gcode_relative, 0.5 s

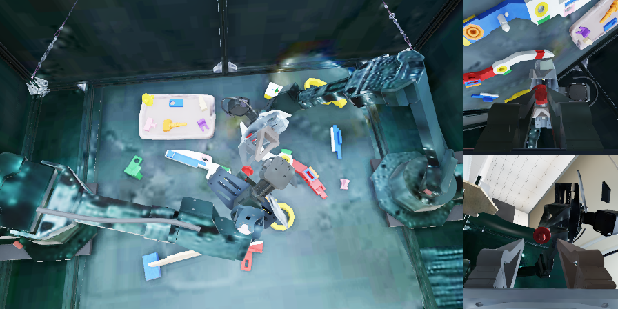R 68 -35 159, -83 47 32, 2 -54 84, 44. L 20 -12 180, 70 -14 -70, 57 71 42, 13. Camera -168 27 795, 37 -3 -93, -9 -100 -1

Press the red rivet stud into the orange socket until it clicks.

T1 G91 G1 X41.1 Y-10.4 Z64.3 A-0.1 B0.0 C0.1 S44.5
T2 G91 G1 X-5.1 Y16.7 Z-11.8 A-6.0 B15.8 C10.0 S0.0
